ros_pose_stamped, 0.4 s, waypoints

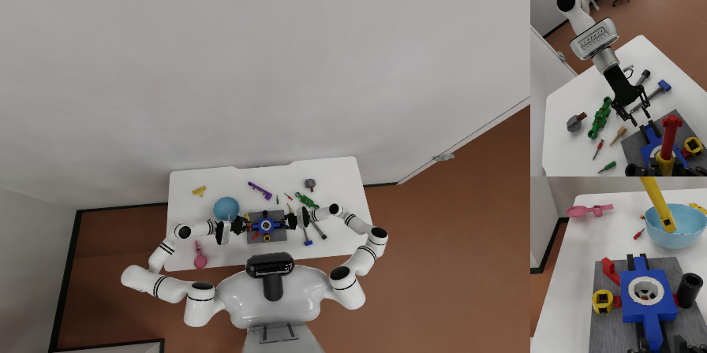R 289 -102 105, 1 70 -71, 100 -1 0, 30. L 276 89 248, 12 -75 -65, -84 27 -47, 17. Camera 74 11 1396, 36 -2 -93, -10 -100 -1
right_pose: {position: {x: 0.2889, y: -0.1015, z: 0.1047}, orientation: {x: -0.658, y: -0.651, z: -0.271, w: 0.265}}
right_gripper: {position: 0.0301}
left_pose: {position: {x: 0.2764, y: 0.0892, z: 0.2476}, orientation: {x: 0.460, y: -0.782, z: 0.391, w: 0.156}}
left_gripper: {position: 0.0175}

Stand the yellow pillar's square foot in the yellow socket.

right_pose: {position: {x: 0.2889, y: -0.1014, z: 0.1047}, orientation: {x: -0.658, y: -0.651, z: -0.271, w: 0.265}}
right_gripper: {position: 0.0303}
left_pose: {position: {x: 0.2345, y: 0.0233, z: 0.2483}, orientation: {x: 0.581, y: -0.656, z: 0.367, w: 0.312}}
left_gripper: {position: 0.0000}
